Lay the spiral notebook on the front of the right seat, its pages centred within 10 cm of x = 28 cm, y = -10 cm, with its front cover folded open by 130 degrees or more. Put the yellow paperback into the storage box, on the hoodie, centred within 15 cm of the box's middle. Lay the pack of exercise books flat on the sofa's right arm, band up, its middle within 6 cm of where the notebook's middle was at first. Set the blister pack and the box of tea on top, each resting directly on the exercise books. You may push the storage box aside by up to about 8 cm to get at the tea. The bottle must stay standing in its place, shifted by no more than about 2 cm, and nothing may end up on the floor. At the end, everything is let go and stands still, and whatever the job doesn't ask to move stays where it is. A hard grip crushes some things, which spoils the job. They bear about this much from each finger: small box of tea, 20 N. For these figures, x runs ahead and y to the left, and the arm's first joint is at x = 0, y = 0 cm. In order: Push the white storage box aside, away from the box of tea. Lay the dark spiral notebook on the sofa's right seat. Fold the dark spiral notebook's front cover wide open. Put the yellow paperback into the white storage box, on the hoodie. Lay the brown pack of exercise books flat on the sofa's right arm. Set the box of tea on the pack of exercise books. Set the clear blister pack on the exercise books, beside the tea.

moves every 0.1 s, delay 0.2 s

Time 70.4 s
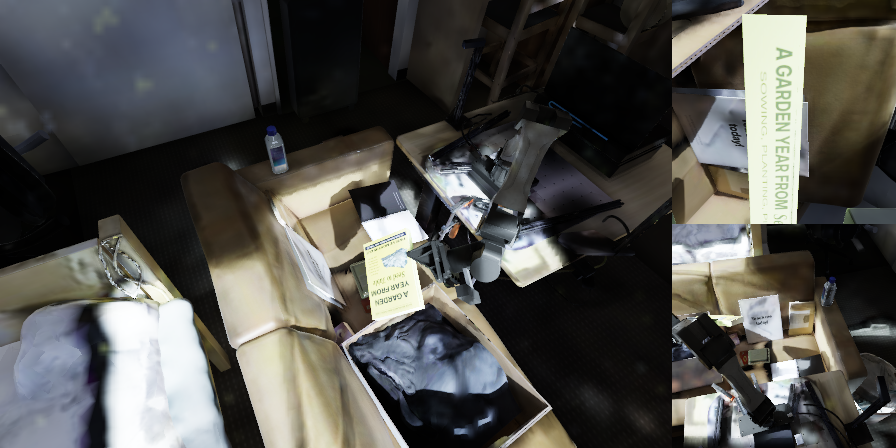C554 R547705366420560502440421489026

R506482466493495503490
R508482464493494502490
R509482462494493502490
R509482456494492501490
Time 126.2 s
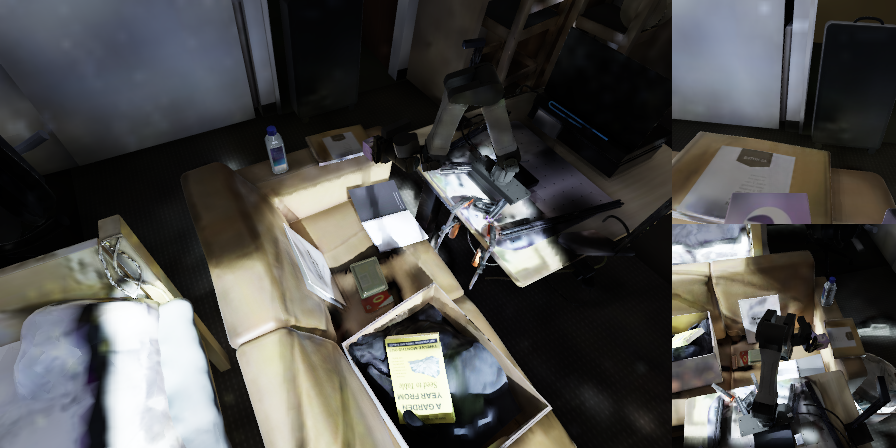C554 R532720487449518584586504552044

R483500537501498503500
R482500538501497503500
R480498538501496503500
R479497537502496504500
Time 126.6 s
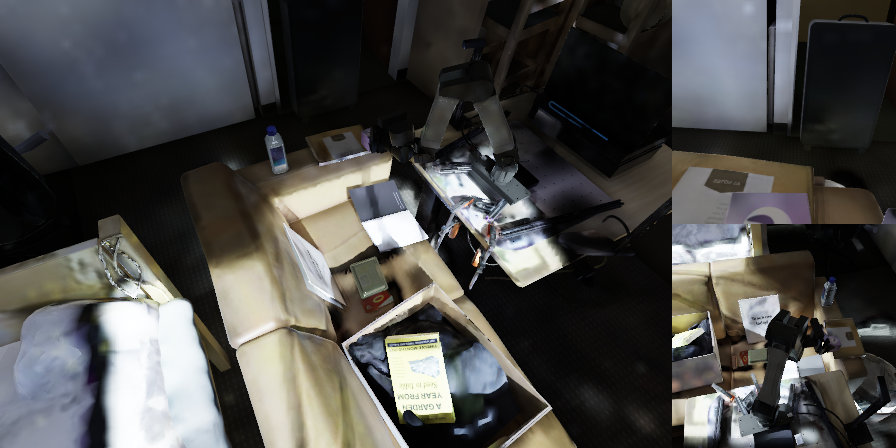C554 R531722500452518586588504548044

R481499534502496504500
R483500529502496503500
R484499524502496503500
R485495518502497503500
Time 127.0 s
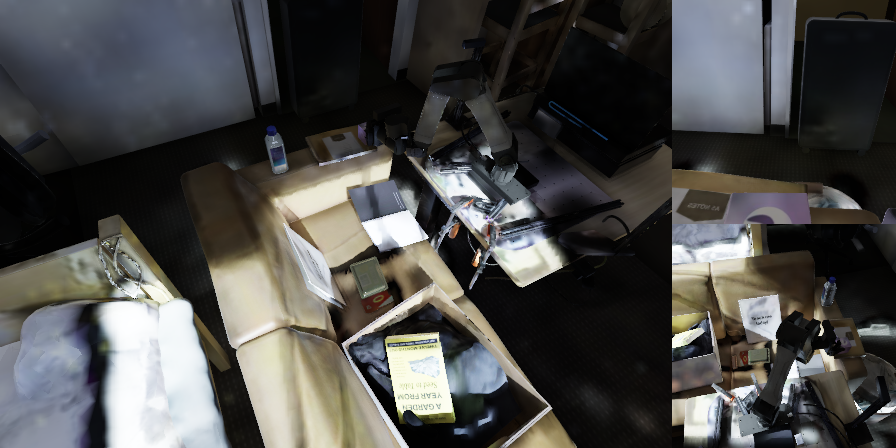C554 R528725511453519586588505547044

R487497511502497503500
R489499506502497503500
R490502505502498503500
R492499506502499503500
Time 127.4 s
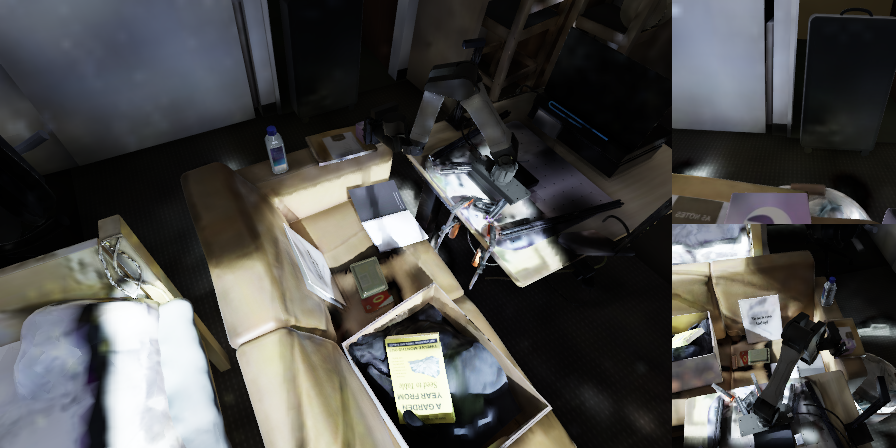C554 R526728515451519585587505549044

R491495506503499504500
R490493506503499505500
R490495507503499505500
R491497506503499504500
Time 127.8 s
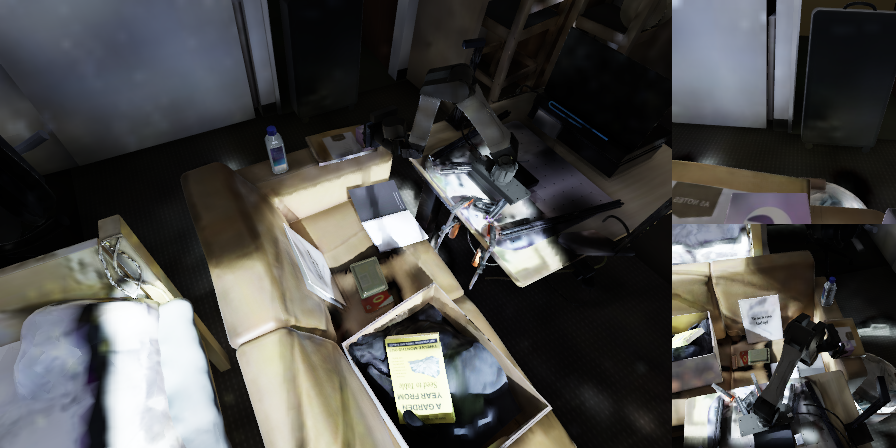C554 R527731515451520585587504549044

R491496506503499504500
R492495506502499503500
R493495505
R494495505
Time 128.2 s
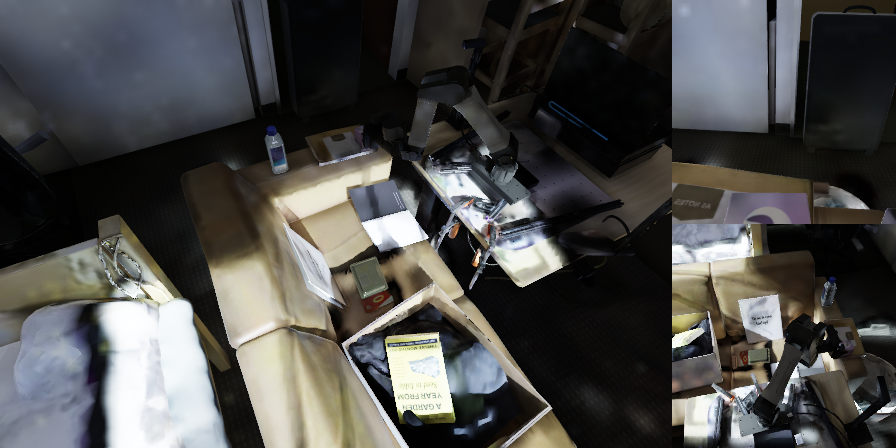C554 R526732515451518585587506549044

R494495505
R494495505
R494495505
R496495504
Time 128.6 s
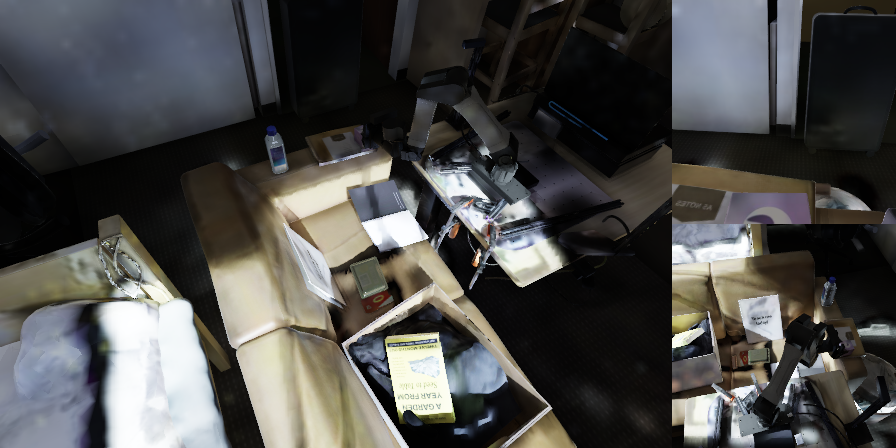C554 R525732516450517585587506549044

R498497502
hold
hold
hold
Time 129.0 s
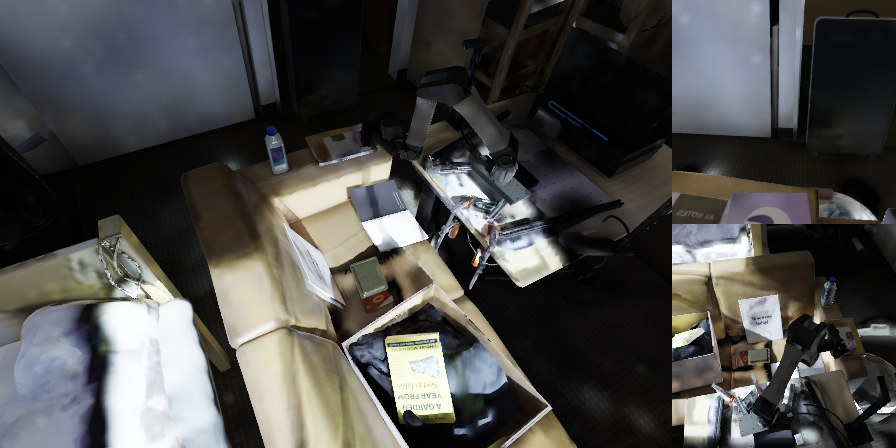C554 R524731517450516585586507550044

R500499500500500500530
R500499500500500500530
R500499500500500500521
hold
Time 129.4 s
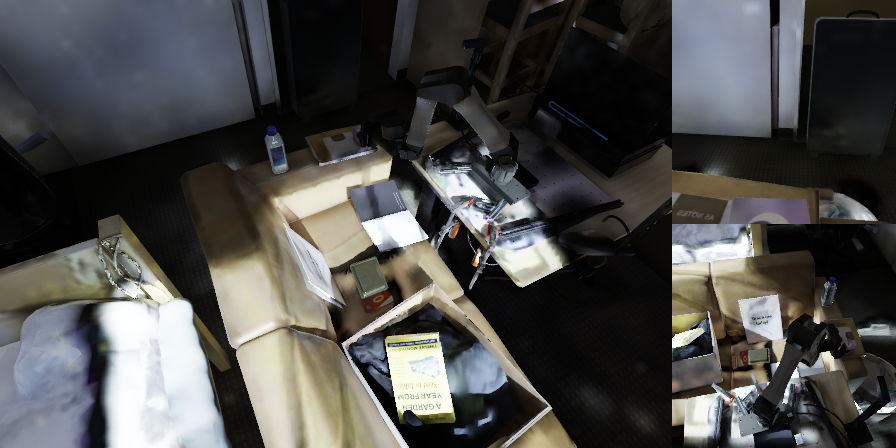C554 R524731517450516585586507550064

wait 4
R506498490
R512496480
R514497470500497497500
R509493465501494496500
R500489465502489495500
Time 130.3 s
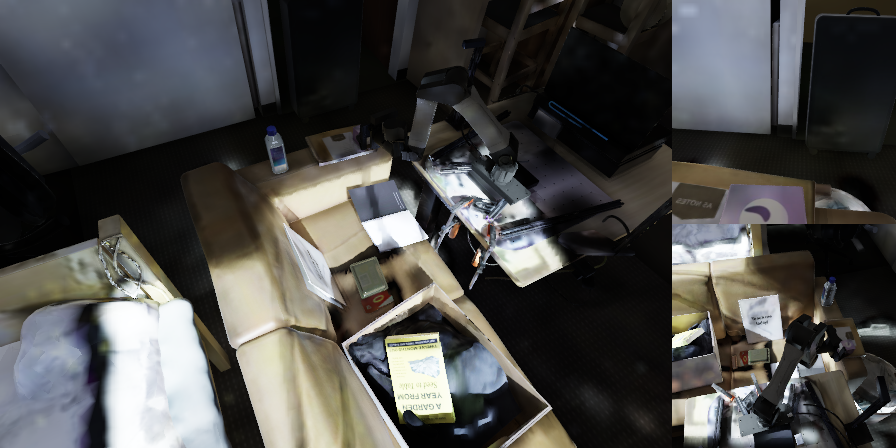C554 R527733514449518584586505551074

R495490467503486492500
R493494467503483489500
R492499465503480486500
R494504462502479483500
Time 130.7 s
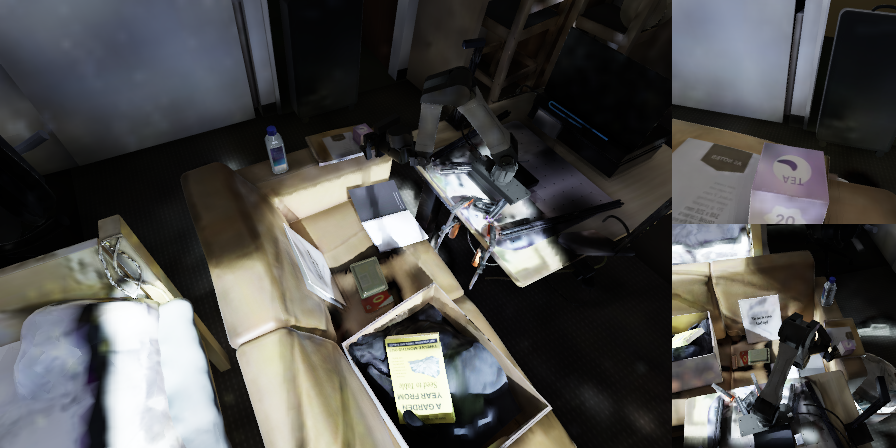C554 R528733503442521579580498560074

R495507461502478481500
R495509461502478480500
R496510460501477480500
R498511460501477479500
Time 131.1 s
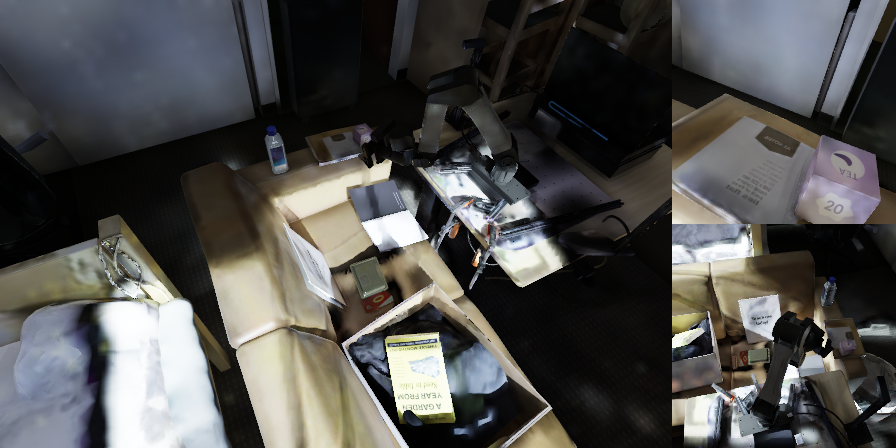C554 R525733493431528566565486574074

R500513460501477479500
R501513459502478479500
R501514459502478478500
R500513460502478479500
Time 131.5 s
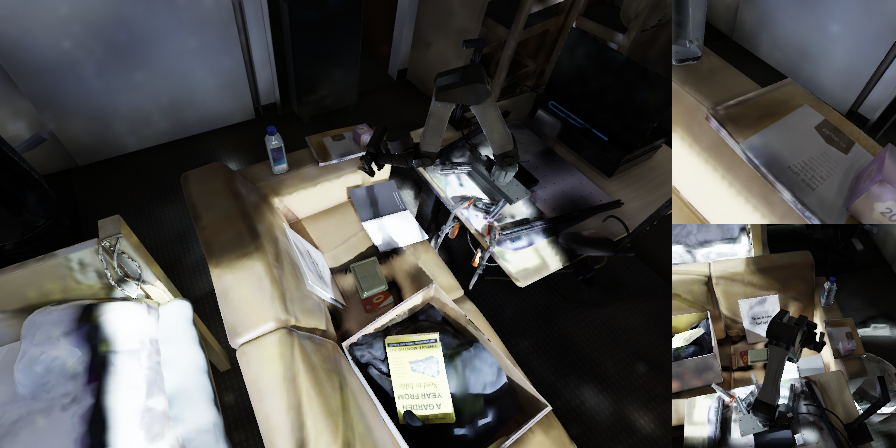C554 R523735481423541549542475587074

R498510461502477480500
R498508462502477481500
R499509461502477480500
R501510461501477480500
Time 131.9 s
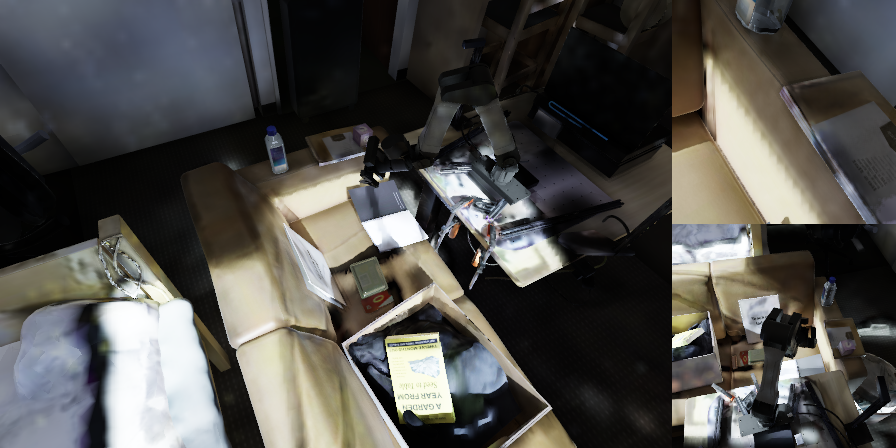C554 R522739471423553535520468593074

R503510462501477480500
R507511464501477481500
R509512465501477481500
R510513465500476482500
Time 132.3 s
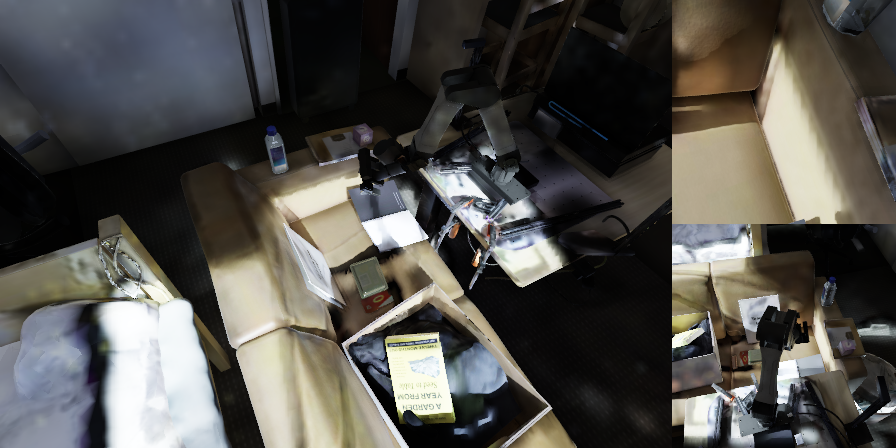C554 R520742460427566518493466594074

R511513465500476483500
R514516466499475483500
R517520467499475482500
R520524468499474482500
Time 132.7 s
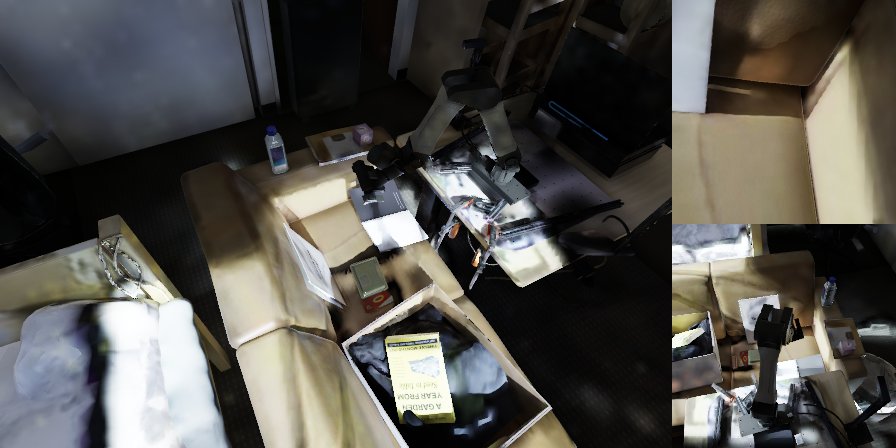C554 R521744450434575503468468589074

R523528469499474481500
R527530470498474481500
R528530471498474482500
R529529471497474483500
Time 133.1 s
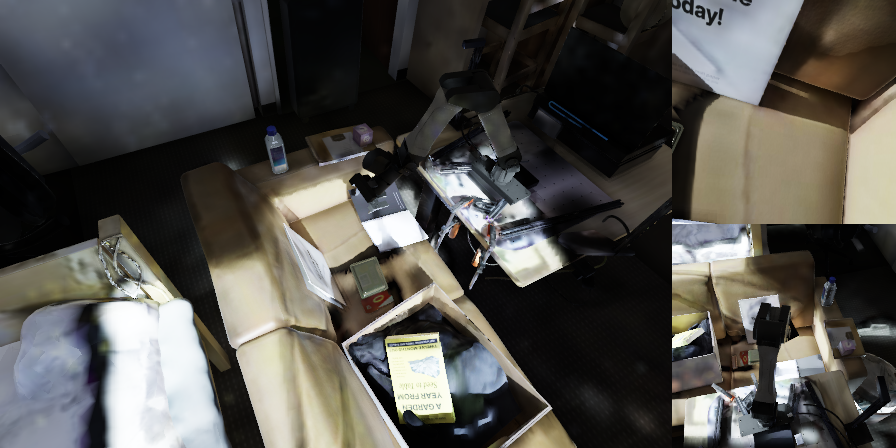C554 R523749442446583488444475579074

R528528471497473483500
R528527471497473484500
R528526471497473484500
R529527471496474484500
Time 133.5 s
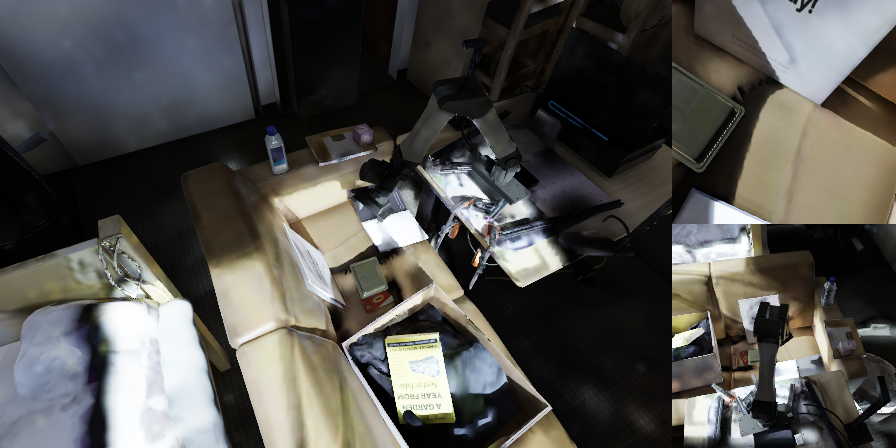C554 R529756435463589475424486563074

R529528471497476485500
R525521479497483488500
R522519481498489491500
R517517484499494494500
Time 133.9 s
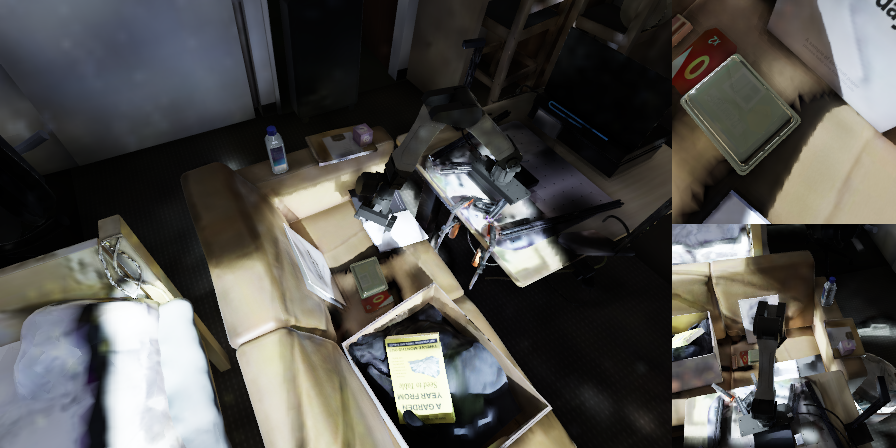C554 R533763427480592465410497543074

R512518484500496496500
R510517484500497497500
R507514487
R503511489
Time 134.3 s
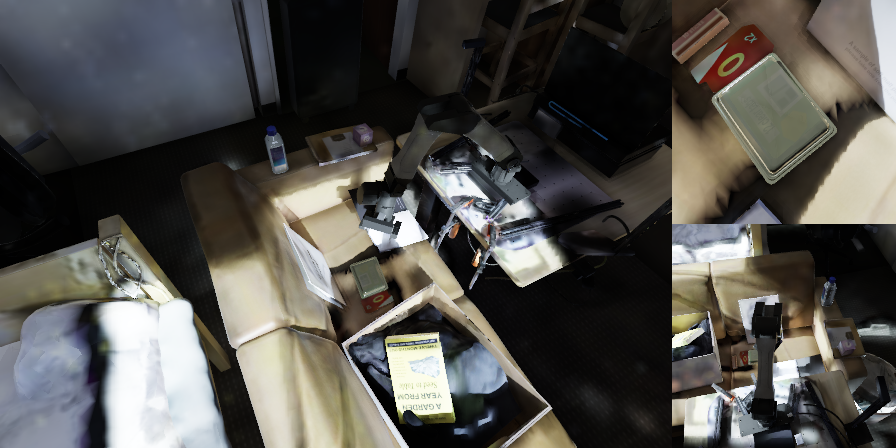C554 R538768423488592463407503537074

R502509490
R502509490
R503510490
R504510491500500498500
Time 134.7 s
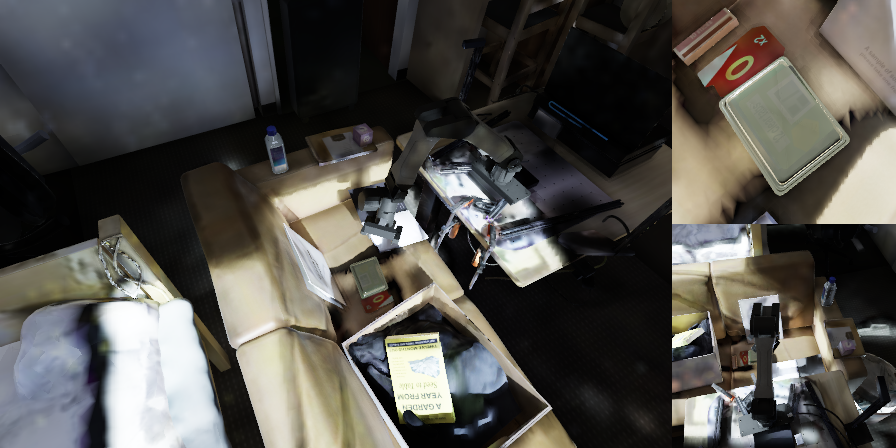C554 R539771420489592463406503535074

R503508494
R503506496
R504504497
R505504498
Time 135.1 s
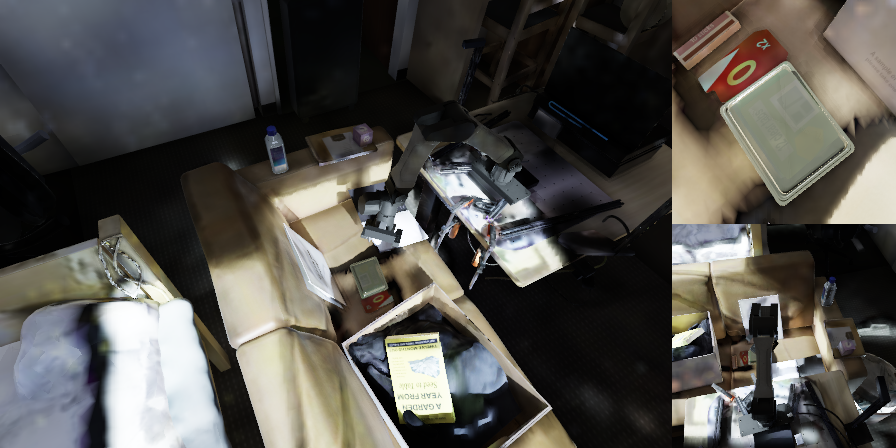C554 R539773418489592462406503534074

R505504498
R505504498
R505504498
R503503498
R501501499
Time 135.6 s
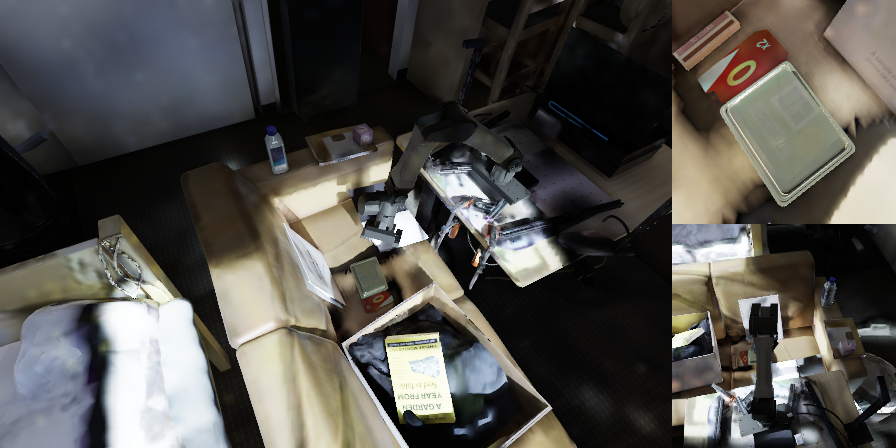C554 R539773418490592463406503534074

hold
hold
hold
hold
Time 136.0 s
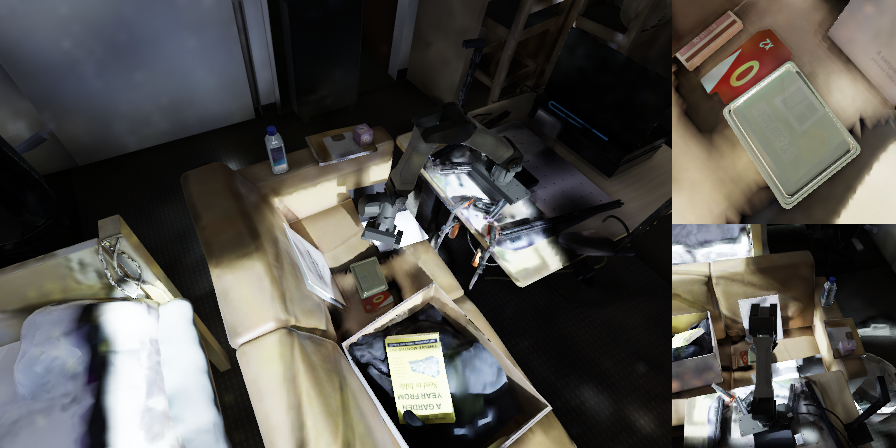C554 R540774418490592463406504535074

R497506488501500500500
R494513475503501500500
R492517466504500500500
R493519464506501499500
R492518467506502499500
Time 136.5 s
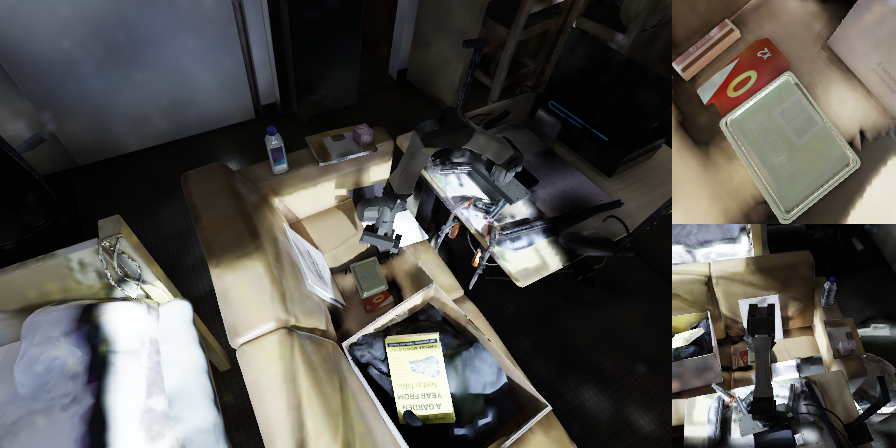C554 R538776412490592463406504534074

R491517473507504499500
R493518474507504499500
R494520474508504498500
R496520475508503498500
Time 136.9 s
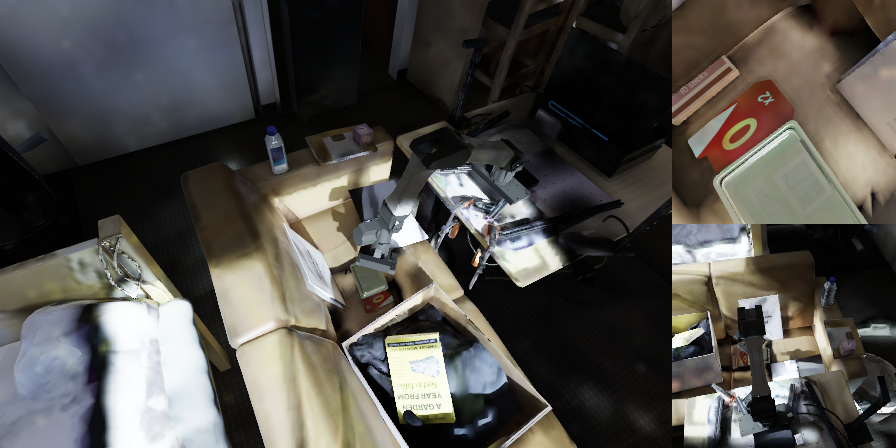C554 R534781398490593466405502533074

R497522481508503498500
R499521490507503498500
R500519498506503497500
R501519505505503497500
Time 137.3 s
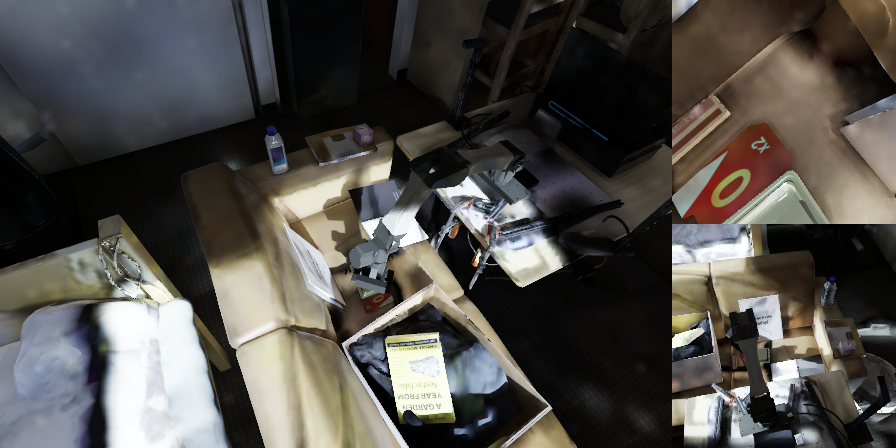C554 R530787387489595470406500533074

R501517508505502498500
R500515508504502499500
R500513508503501499500
R500509507
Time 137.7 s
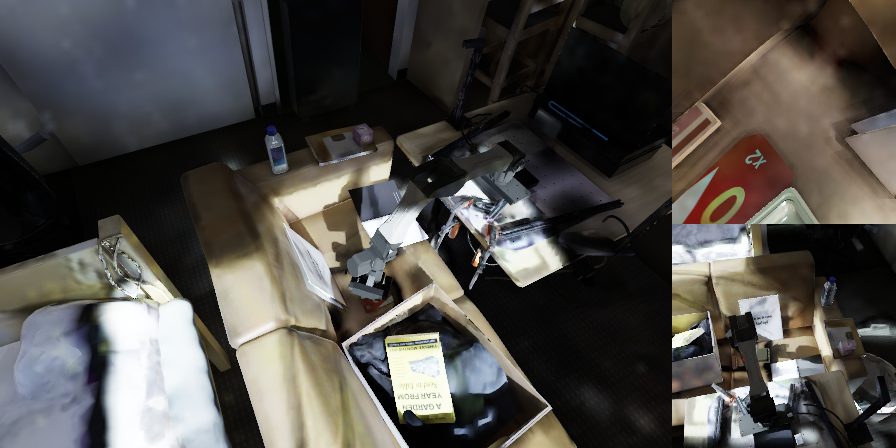C554 R529793386490596473406500535074

R498507506
R496507505501501501500
R494508504
R495509504
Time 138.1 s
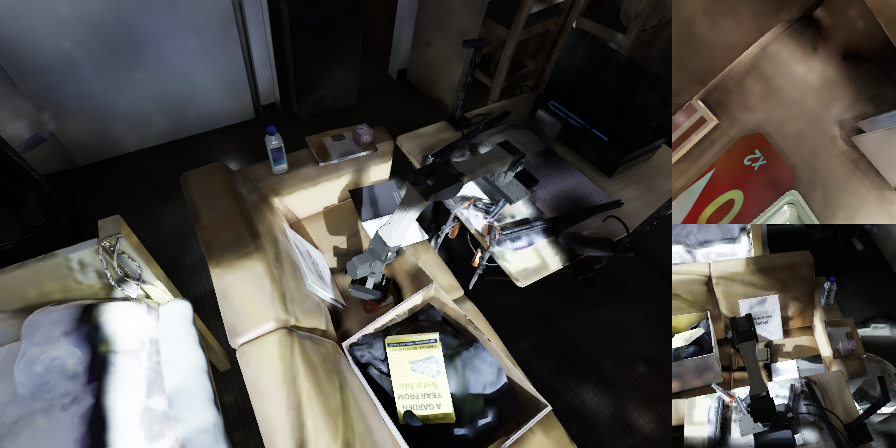C554 R529795386491596473406500535074

R495507504
R497504505
R498502506
R498502506
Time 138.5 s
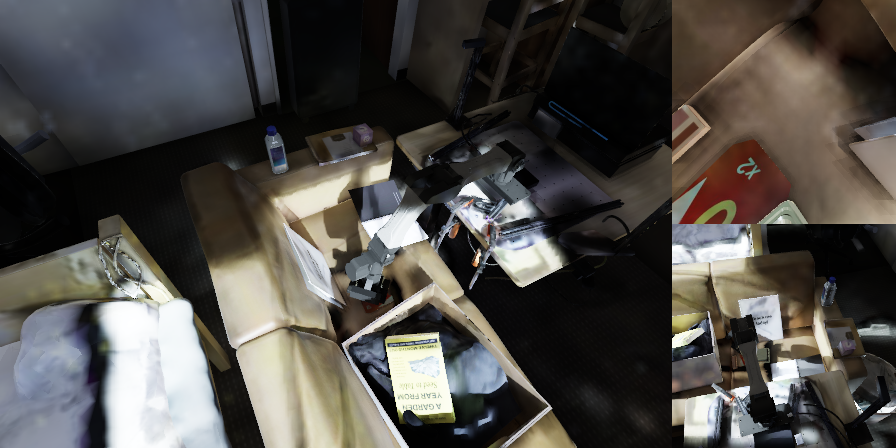C554 R528797386490596473406500535074

R498502506
R498502506
R499502506
R500502505
R500502503
hold
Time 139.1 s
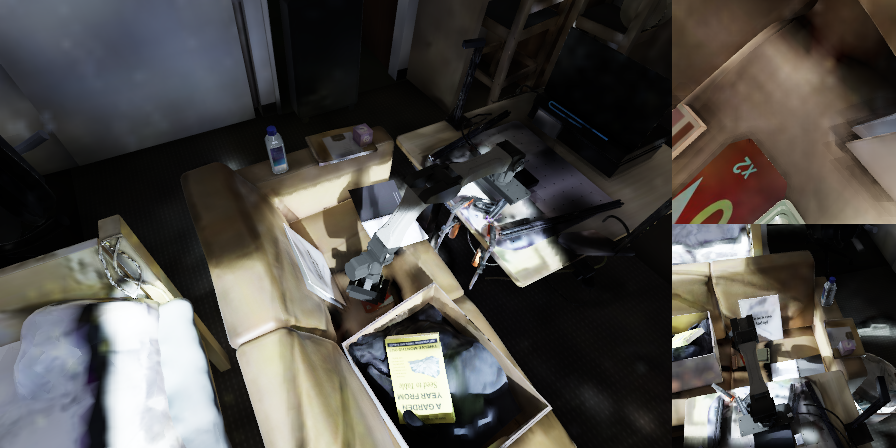C554 R528798386489596473406500535074

hold
hold
hold
R500497508
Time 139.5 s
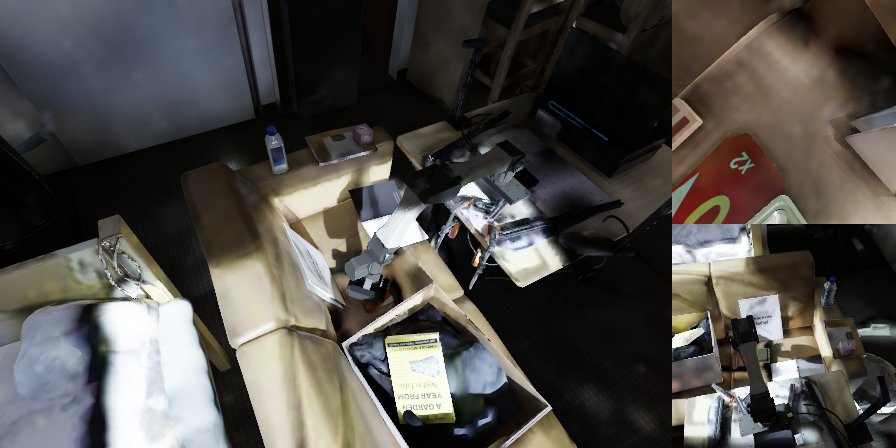C554 R528798387490596474407499536074

R499495516
R496496523500499499500
R490493526500498498500
R487494529502498496500
R486496533503498495500
R486497531499498496500
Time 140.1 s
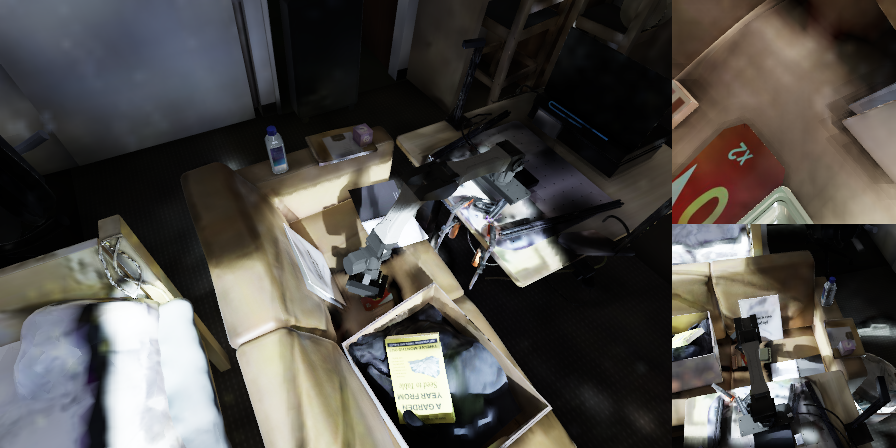C554 R527799392492596473406502535074

R492501527496497495500
R497503524491496494500
R495503521488496495500
R492502522486496496500
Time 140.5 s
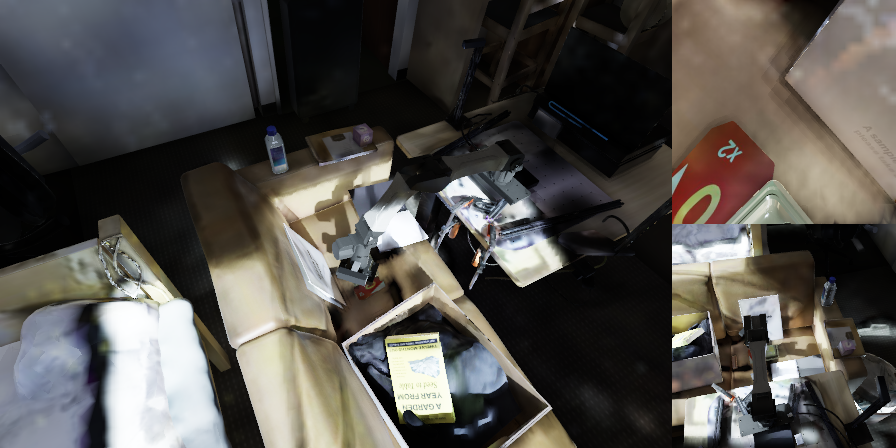C554 R520797402494596472407504536074

R492503522485497496500
R492503522485496497500
R493503520485496496500
R494503520485496496500
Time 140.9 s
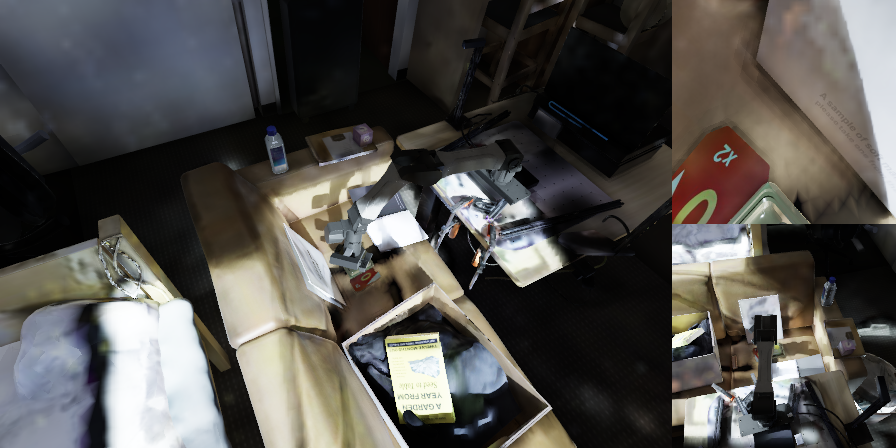C554 R515796409496591460407511535075

R494502519485496496500
R492489507487496499500
R488475494490496502500
R494467482498497504500
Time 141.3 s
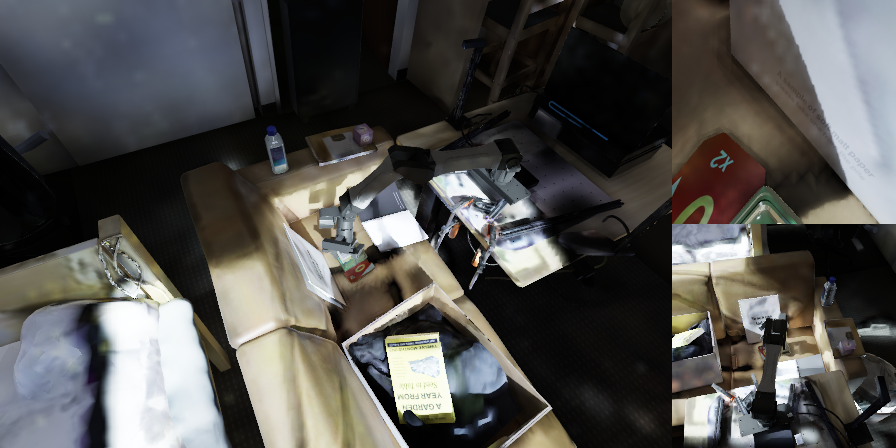C554 R509796417497585447407518533075

R494459474505497507500
R495454473513498510500
R488454477518500515500
R487462485518503521500
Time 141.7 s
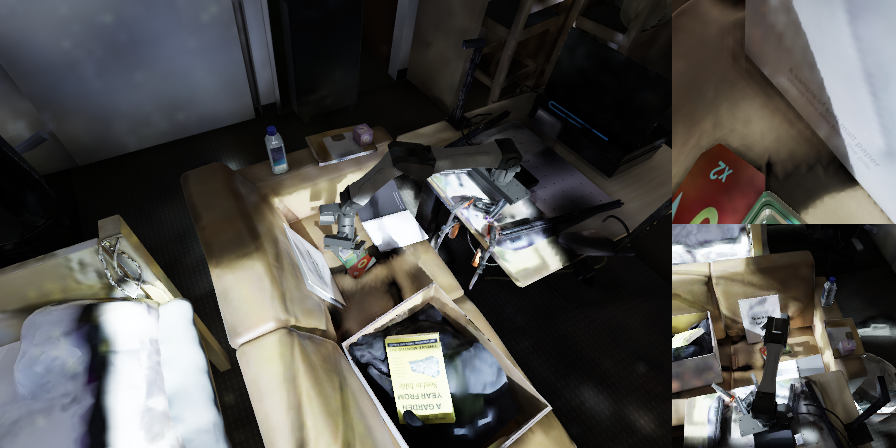C554 R513793416500585447407519531075

R490472493517505525500
R495481498516507527500
R494484498514507530500
R491482495513507533500
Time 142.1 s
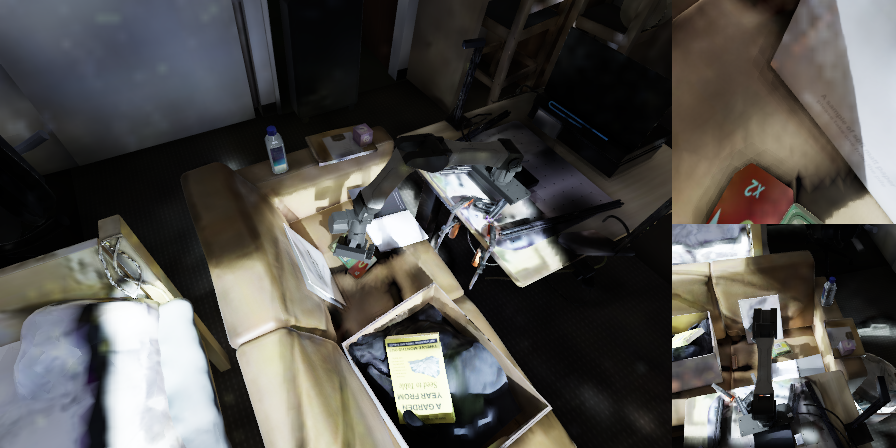C554 R518786411491593464405503530075

R487477491511507535500
R483472488510507537500
R482469488509507537500
R485468489509507537500
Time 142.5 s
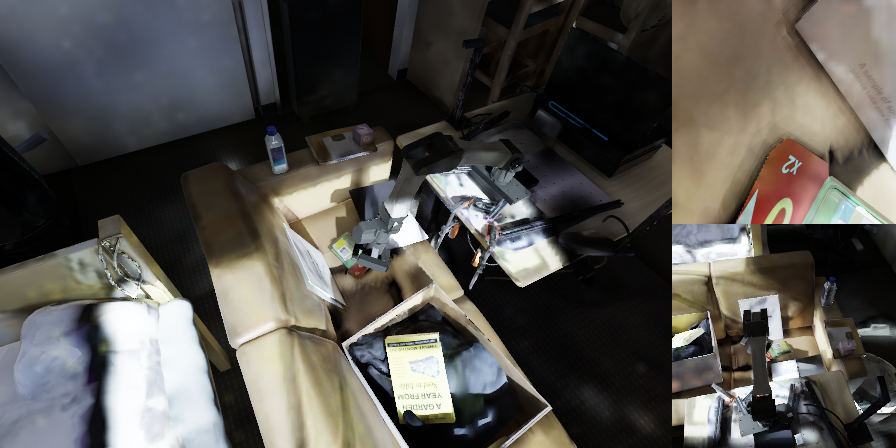C554 R528789413473594481407479530075

R488469490509507536500
R492471491509507535500
R498476493509507534500
R507483497510507532500
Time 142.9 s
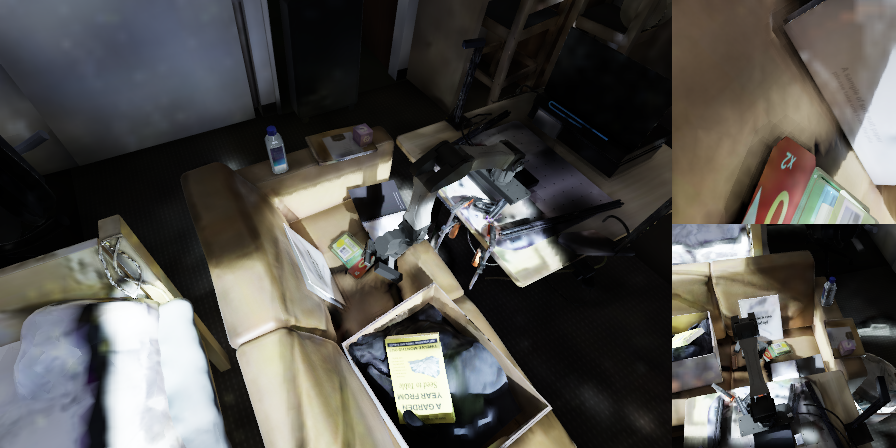C554 R530786410447585494417450526075

R515488502511507529500
R517486503512507529500
R515482502511507529500
R512481500510507528500
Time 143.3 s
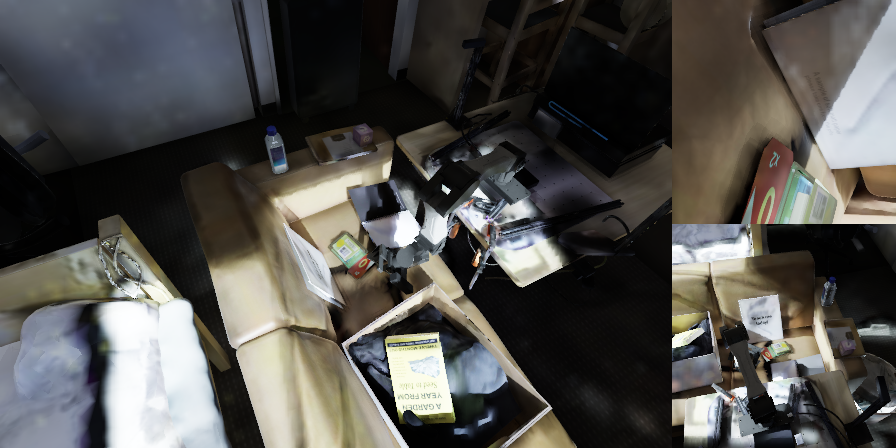C554 R534785409426567505435427520075

R509482499508506526500
R504482498505505522500
R500486499502504516500
R498490499501504510500
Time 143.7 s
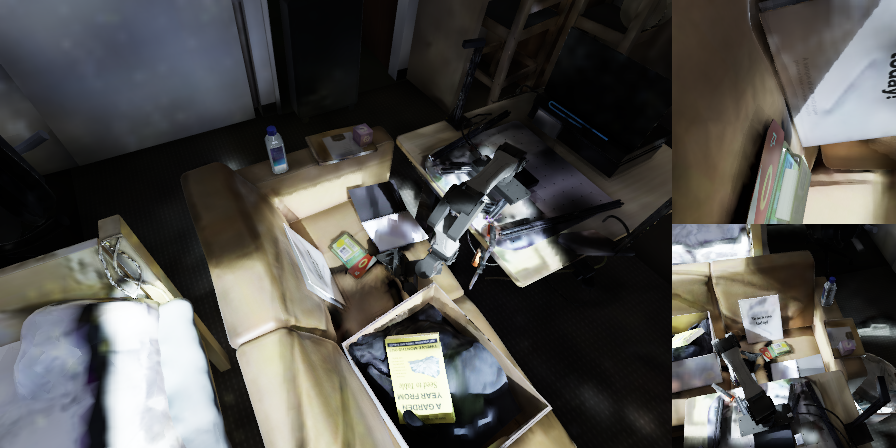C554 R539785409413548514453412511075

R497494498499502507500
R498498497499501505500
R501502497500500504500
R502503498
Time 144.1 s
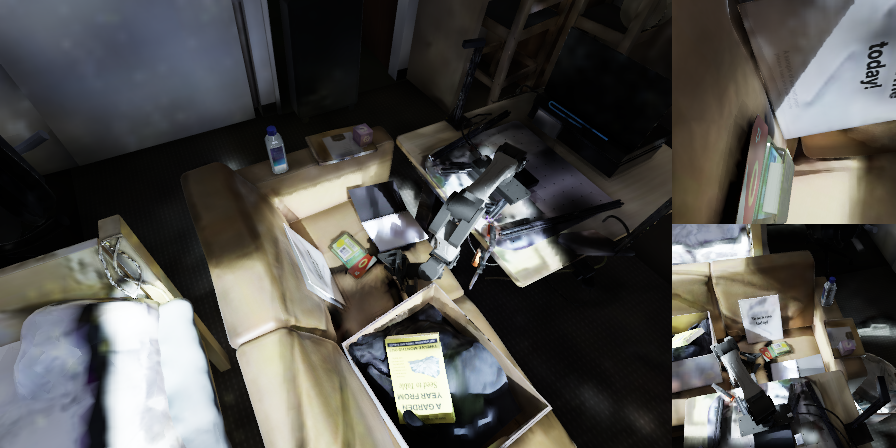C554 R539784409410539518462408510075

R501500497
R501496496
R499494495
R499494495
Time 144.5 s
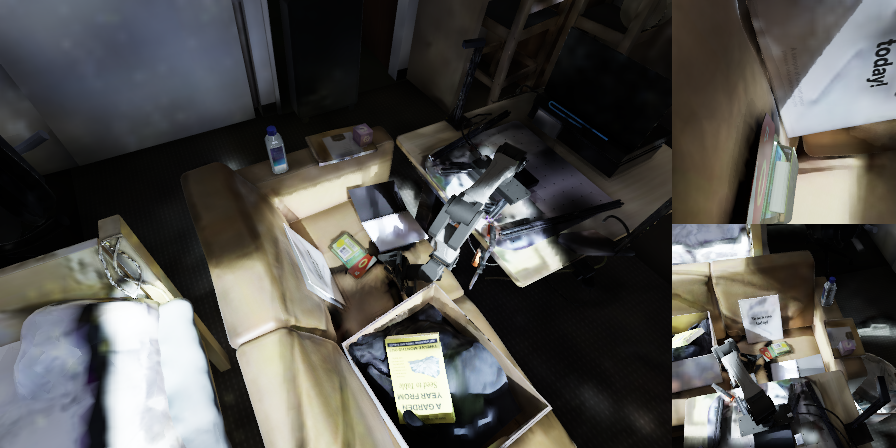C554 R539786410410538519463408509075

R500495495
R500495496
R500496497
R499497499
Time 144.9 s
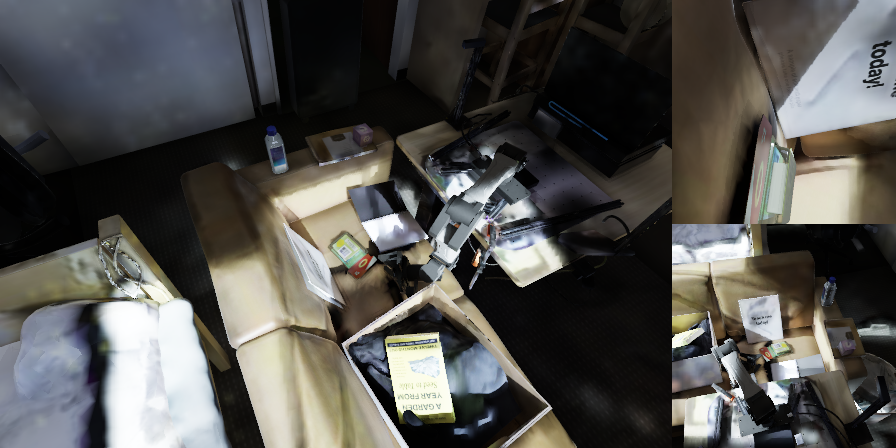C554 R539786409409537518464407509075

hold
hold
hold
hold
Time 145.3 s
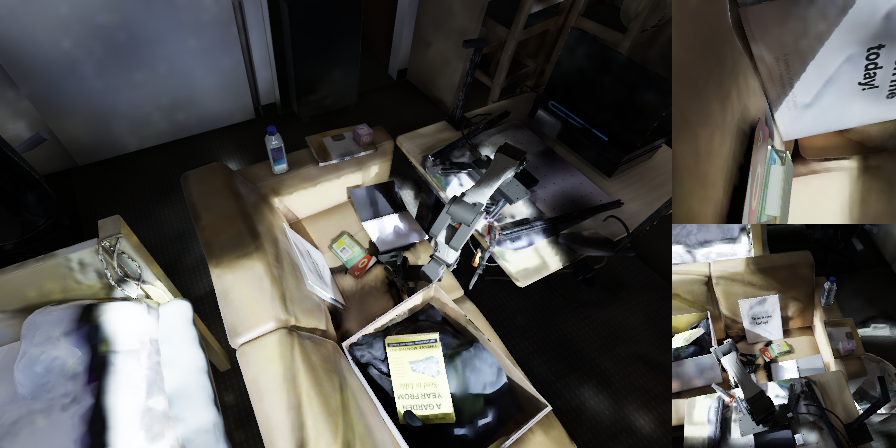C554 R539785409409537518465407510075

hold
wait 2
R498504501499502500460
R498509503499503500460
R498514504499504500470
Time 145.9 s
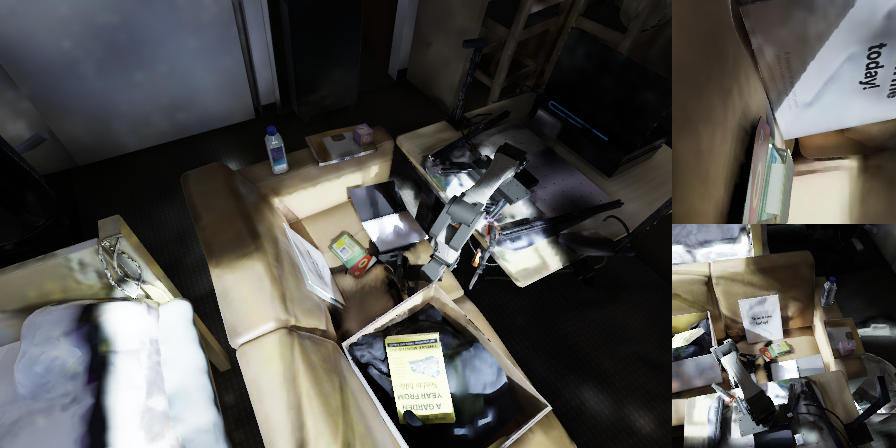C554 R539785409409537518464407510068

R499518507500504499491
R504521512502504498509
R507520515503503497500
R507520515503503496500
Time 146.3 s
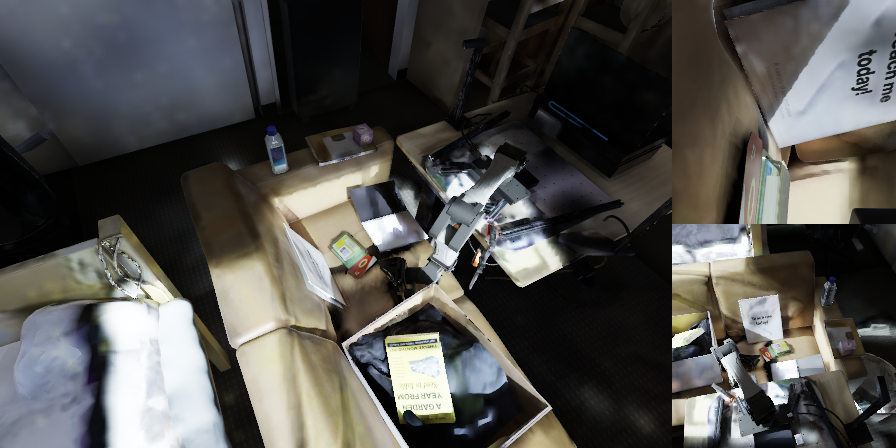C554 R537786407408534518468406513031

R505519512502503497500
R504519511501504498500
R505519511501504498500
R506517512502503497500
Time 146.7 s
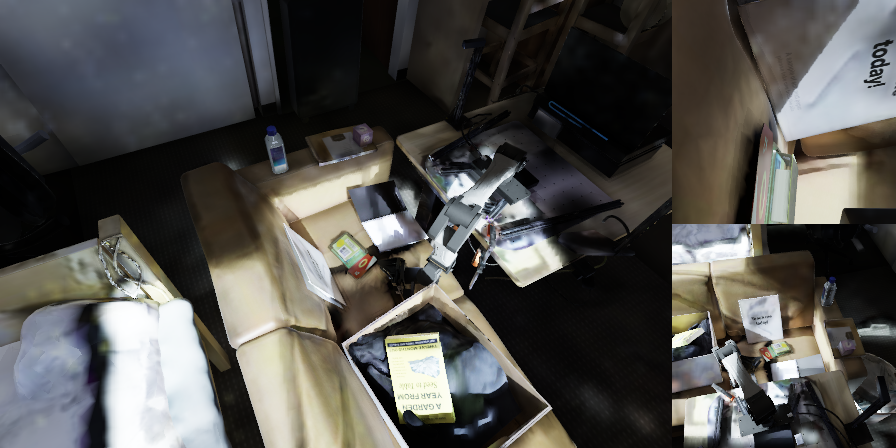C554 R537788409409535521467406512029

R506515512502502497500
R506513511502502497500
R506512509501502497500
R506512508501502497500
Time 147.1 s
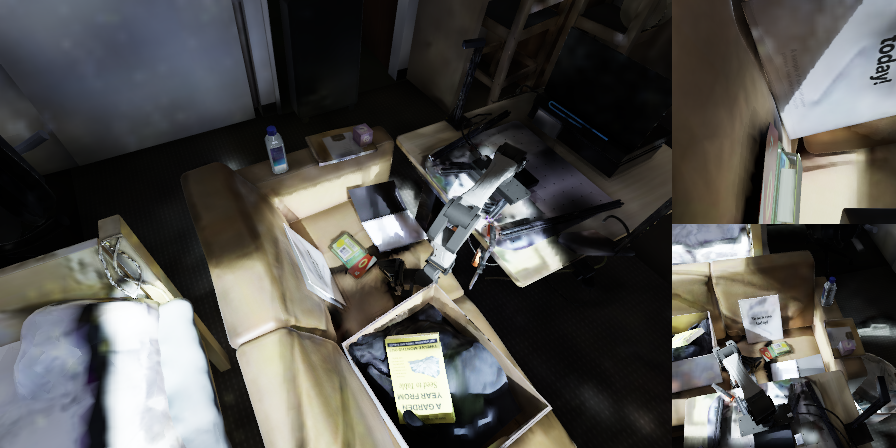C554 R537790409409535522467406513029

R506512508501501498500
R505510507
R504507506
R501503503
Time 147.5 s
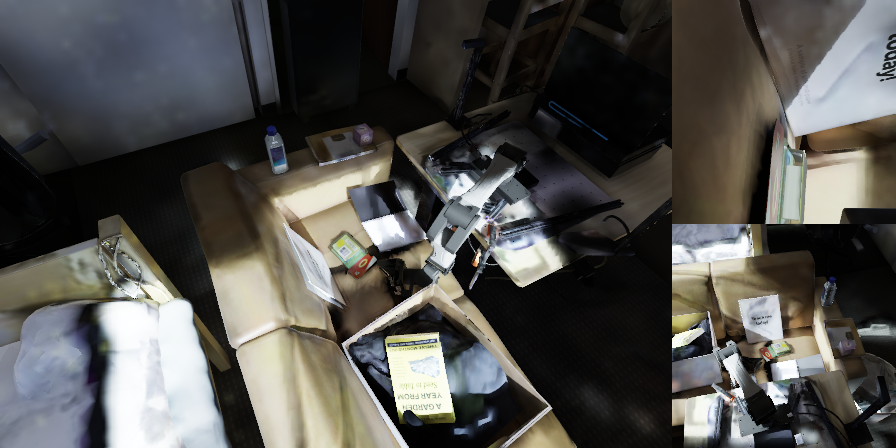C554 R538792410410536523466407513029

hold
hold
R496502505501501499500
R492504510
R487504511
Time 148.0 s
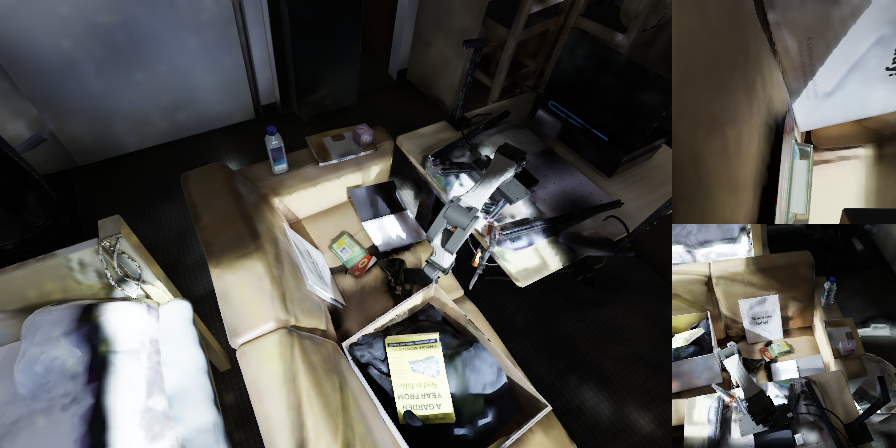C554 R538793411410536524466407512029

R485504510
R489505506502499497500
R490505504502498497500
R491505502502497497500
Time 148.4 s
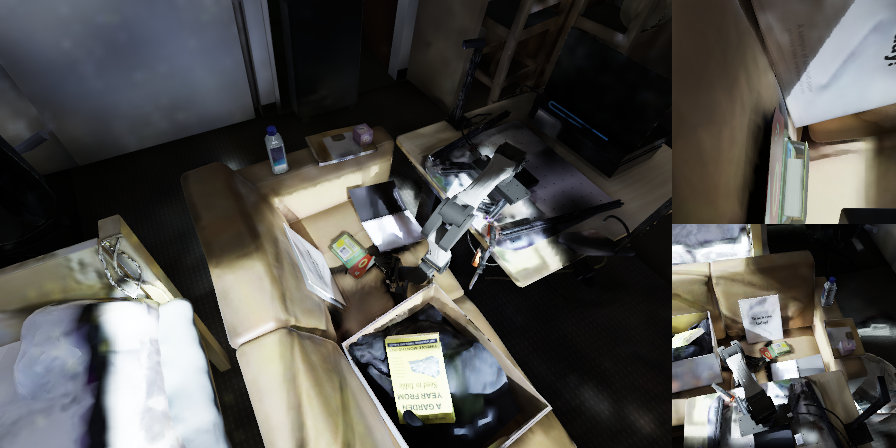C554 R534792414410535527468406515028

R491505502502496497500
R492505501502496497500
R493504499502496497500
R493503496501496498500
